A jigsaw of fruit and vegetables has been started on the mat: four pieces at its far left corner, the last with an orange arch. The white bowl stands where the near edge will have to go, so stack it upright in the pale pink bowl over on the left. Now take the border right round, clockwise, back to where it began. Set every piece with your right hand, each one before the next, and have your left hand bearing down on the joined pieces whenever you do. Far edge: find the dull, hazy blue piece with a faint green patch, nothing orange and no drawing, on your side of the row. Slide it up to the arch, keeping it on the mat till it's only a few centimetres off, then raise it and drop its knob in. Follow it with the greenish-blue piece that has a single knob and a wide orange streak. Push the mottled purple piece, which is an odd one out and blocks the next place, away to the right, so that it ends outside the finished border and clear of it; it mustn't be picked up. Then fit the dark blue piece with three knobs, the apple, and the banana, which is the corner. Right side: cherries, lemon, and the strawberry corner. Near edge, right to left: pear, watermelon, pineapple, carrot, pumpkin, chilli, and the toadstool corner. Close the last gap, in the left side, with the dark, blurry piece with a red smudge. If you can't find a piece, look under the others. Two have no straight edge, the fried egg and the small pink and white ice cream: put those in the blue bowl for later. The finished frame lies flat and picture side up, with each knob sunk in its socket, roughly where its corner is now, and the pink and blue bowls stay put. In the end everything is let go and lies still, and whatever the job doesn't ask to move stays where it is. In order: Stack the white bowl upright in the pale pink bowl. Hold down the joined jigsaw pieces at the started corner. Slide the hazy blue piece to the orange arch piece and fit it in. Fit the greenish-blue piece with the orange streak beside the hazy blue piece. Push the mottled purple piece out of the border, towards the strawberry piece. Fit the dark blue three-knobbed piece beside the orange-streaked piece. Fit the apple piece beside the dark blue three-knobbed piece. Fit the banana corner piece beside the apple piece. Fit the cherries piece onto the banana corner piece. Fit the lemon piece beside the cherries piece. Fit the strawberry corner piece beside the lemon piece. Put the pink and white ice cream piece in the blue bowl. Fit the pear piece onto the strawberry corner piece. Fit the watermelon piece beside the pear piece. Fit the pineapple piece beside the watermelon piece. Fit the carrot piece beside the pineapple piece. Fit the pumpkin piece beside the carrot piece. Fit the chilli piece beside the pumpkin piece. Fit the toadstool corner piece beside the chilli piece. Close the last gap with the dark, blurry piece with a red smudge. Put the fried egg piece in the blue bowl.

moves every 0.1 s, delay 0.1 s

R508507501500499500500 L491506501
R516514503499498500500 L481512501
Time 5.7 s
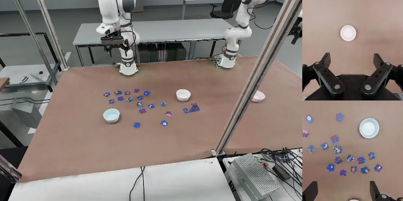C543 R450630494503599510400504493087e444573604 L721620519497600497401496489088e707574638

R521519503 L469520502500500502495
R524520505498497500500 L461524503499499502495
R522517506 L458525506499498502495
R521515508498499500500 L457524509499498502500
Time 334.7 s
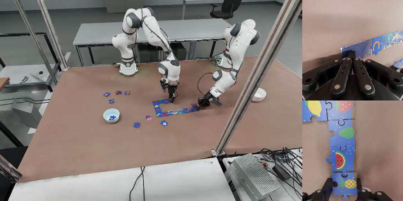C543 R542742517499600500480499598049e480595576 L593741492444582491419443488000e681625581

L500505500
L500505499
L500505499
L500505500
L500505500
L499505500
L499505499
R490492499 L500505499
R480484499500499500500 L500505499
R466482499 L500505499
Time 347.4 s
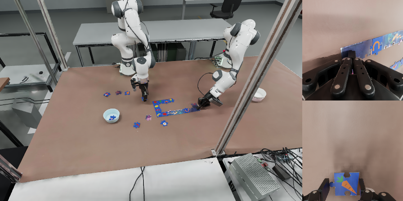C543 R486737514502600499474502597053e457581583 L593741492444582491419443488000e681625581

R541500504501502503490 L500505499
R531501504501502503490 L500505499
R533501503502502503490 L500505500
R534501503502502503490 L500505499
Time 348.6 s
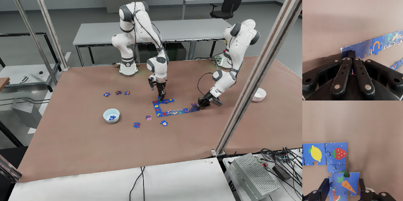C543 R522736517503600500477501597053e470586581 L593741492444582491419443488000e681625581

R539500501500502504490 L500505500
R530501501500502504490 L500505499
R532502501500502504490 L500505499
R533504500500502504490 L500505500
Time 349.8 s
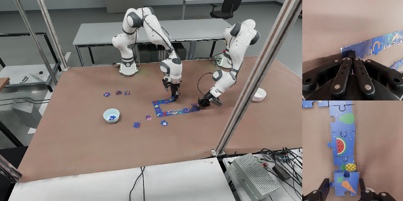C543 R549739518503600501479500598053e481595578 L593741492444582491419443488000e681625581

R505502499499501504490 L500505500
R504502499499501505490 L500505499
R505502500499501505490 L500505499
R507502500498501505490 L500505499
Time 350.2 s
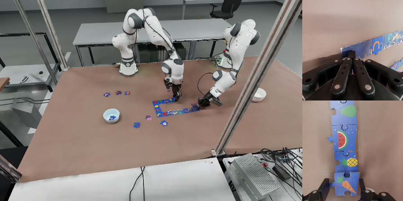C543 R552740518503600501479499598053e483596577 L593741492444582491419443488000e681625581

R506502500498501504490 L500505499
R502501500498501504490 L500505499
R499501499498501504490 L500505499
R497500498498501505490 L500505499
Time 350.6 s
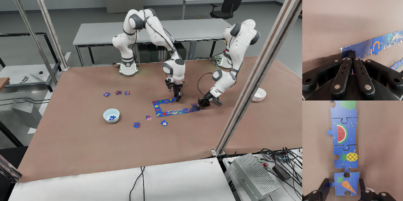C543 R554741518503600501479499598053e484597577 L593741492444582491419443488000e681625581

R497499498498501504490 L500505500
R497499498498501504490 L500505500
R497499499499501504490 L500505499
R497500499499501503490 L500505499
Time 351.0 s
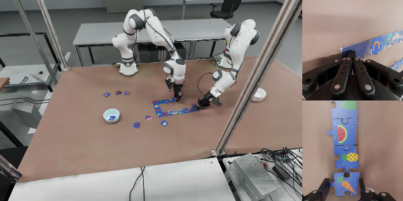C543 R554740518501600500480500598053e484597577 L593741492444582491419443488000e681625581

L500505499
L500505500
L500505499
L500505499
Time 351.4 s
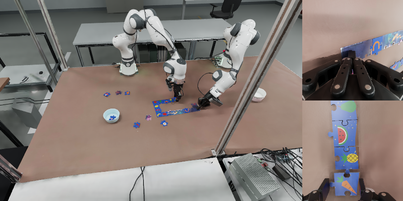C543 R554740518499600499480500598053e485597577 L593741492444582491419443488000e681625581

L500505500
L500505499
L500505499
R501502500 L500505499
R501504500 L500505499
R500506500 L500505500
R501507500 L500505499
R501505500 L500505499
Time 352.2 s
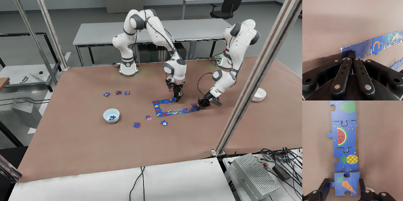C543 R553741518499600500480500598053e485598577 L593741492444582491419443488000e681625581

R502503499 L500505499
R502501499 L500505500
R502500498 L500505499
R502500499 L500505499
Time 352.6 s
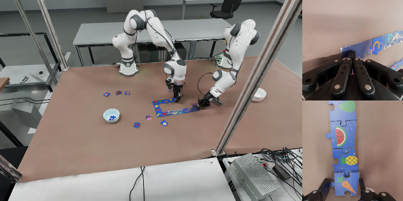C543 R553742518499600500480500598053e486598577 L593741492444582491419443488000e681625581

R502500499 L500505499
L500505499
L500505500
L500505499
L500505499
L500505500
L500505500
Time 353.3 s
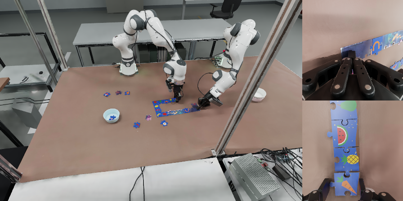C543 R554742518499600500480500598053e486599577 L593741492444582491419443488000e681625581

L500505500
L500505499
L500505499
L500505499
L500505499
L500505500
L500505499
L500505500
L500505500
L500505499
L500505500
L500505499
L500505499
R499500501 L500505499
L500505499
L500505499
L500505499
L500505500
L500505500
L500505499
L500505499
L500505499
L500505499
R499499500500500500514 L500505499
R499499500500500500509 L500505499
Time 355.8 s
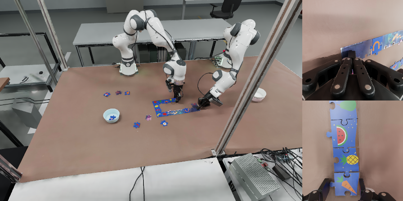C543 R553743518499600500480500598053e486599577 L593741492444582491419443488000e681625581

R499499500500500500509 L500505500
L500505500
L500505500
L500505499
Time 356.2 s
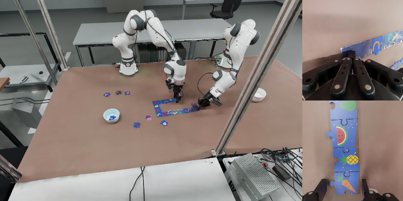C543 R553743518499600500480500598062e486599577 L593741492444582491419443488000e681625581

L500505499
L500505499
L500505499
L500505499
R492490502500504500500 L500505499
R485481504500507500500 L500505499
R471479506500512500500 L500505499
R460480509500517500500 L500505500
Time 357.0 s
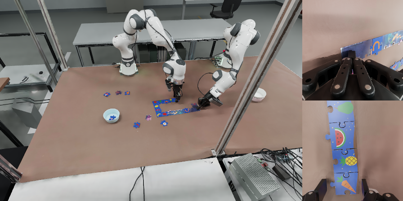C543 R552741518499600499484501599062e485597578 L593741492444582491419443488000e681625581

R461485510501516500500 L500505499
R458491512501518499500 L500505500
R457495513501520498500 L500505500
R464497512501517498500 L500505499
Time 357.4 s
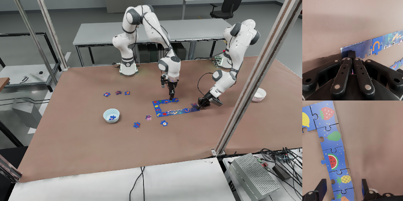C543 R540737520498600498500502600062e480591582 L593741492444582491419443488000e681625581

R462497512501518498500 L500505500
R460496512501520498500 L500505500
R466496510501518498500 L500505500
R463496510501519498500 L500505499
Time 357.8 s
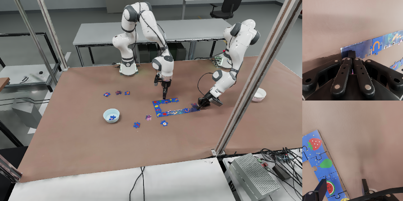C543 R528738523498600499518502598062e475587585 L593741492444582491419443488000e681625581

R461495511501520498500 L500505500
R466495509501518498500 L500505499
R463495509501518498500 L500505500
R461494509501520498500 L500505499
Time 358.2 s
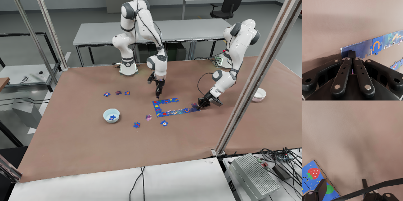C543 R516738526498600499535501594062e471584587 L593741492444582491419443488000e681625581

R466494508500518498500 L500505499
R464494508500519498500 L500505500
R462494509500520498500 L500505500
R467494508500517498500 L500505500
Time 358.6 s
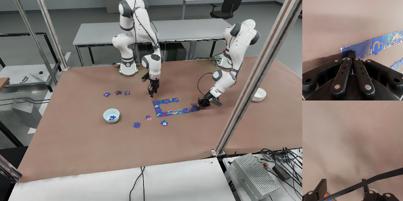C543 R504738528498600500552501586062e467581590 L593741492444582491419443488000e681625581

R464494508500518498500e488491515 L500505499
R461494508500520498500e488491516 L500505499
R468494507500517498500 L500505499
R468494509500518498496 L500505499
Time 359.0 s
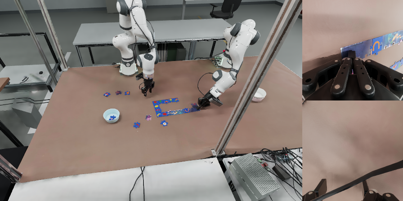C543 R493738530498600500565501576062e464579592 L593741492444582491419443488000e681625581

R467494510499520498495 L500505500
R471494508499518498500 L500505499
R468494508499518498500 L500505500
R465493508499519498500 L500505500
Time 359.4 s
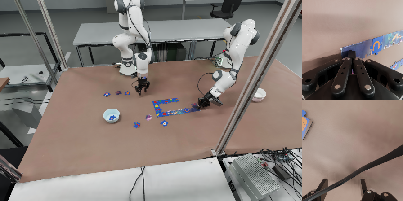C543 R480738533497600501579502562058e460577594 L593741492444582491419443488000e681625581

R470493506499517498500 L500505500
R466493506499518498500 L500505499
R464493506499520498500 L500505500
R472493505499518498500 L500505499
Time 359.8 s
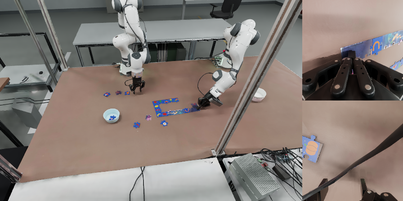C543 R468738536497600501588502548058e456576596 L593741492444582491419443488000e681625581

R473495506499519497500 L500505500
R476496506499519497500 L500505499
R477497504498519498500 L500505500
R486496500498514498500 L500505499
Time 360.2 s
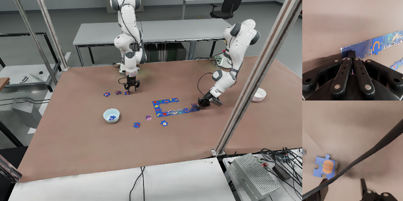C543 R457738539498600502594501533058e453575598 L593741492444582491419443488000e681625581

R490497498498512498500 L500505499
R493499496498511498500 L500505500
R491500495498510498500e513502500 L500505499
R488500493498508499500e516503498 L500505499
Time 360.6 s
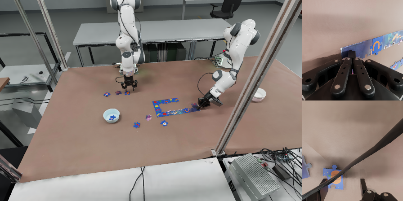C543 R453739542499600502598500520058e453575599 L593741492444582491419443488000e681625581

R487500491498505500500 L500505500
R489499489498502502500 L500505499
R488500489498501502500 L500505499
R487500489498502502500e523505496 L500505499
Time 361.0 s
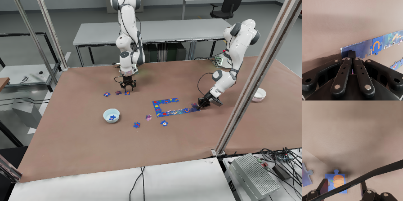C543 R451739543501600502599498514058e454575599 L593741492444582491419443488000e681625581

R486501489498502502500e524506495 L500505500
R486501488498501502500 L500505499
R489500487498500503500 L500505500
R493499485498499502500 L500505499
